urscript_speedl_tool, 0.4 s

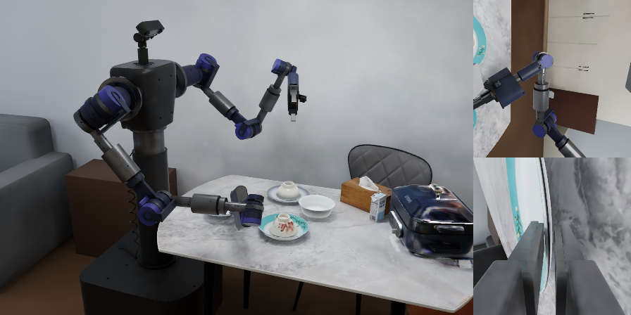R -18 852 1657, -28 58 76, 18 81 -55, 6. L 241 458 1841, -8 38 -92, -6 -93 -37, 90. Camera 907, 0 34 94, 100 0 0

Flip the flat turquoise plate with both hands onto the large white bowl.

speedl(in_tool([0.001, -0.031, -0.012, -0.36, 0.01, 0.00]), a=5) # right
rq_move(255) # right
speedl(in_tool([0.000, 0.000, 0.000, 0.00, 0.00, 0.00]), a=5) # left
rq_move(0) # left
